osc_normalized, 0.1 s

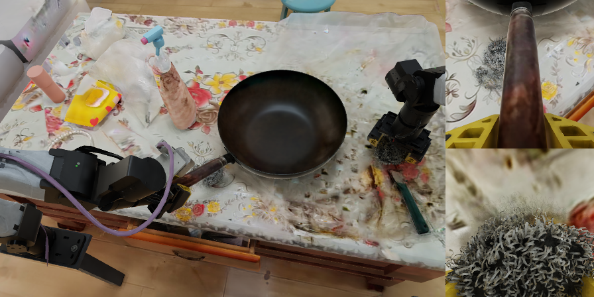R 370 -334 29, 3 -2 -100, -46 -89 1, 68. L 153 138 118, 52 -39 -76, -62 -78 -2, 32. Camera -107 -72 724, 51 19 -84, 20 -97 -10

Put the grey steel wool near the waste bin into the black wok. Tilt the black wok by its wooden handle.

[0.002, 0.024, 0.094, 0.016, -0.042, 0.049, 0.42, 0.010, -0.008, 0.030, 0.018, 0.018, 0.006, 1.00]
